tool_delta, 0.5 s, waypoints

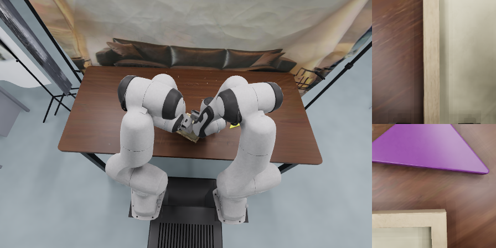R 145 1111 583, 0 100 0, 85 0 -52, 33. L -25 1111 578, 0 100 0, 85 0 -52, 32. Camera 1125, 2 88 48, 100 -2 0

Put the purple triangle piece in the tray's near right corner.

R536506423500500500499 L522456424499500472501
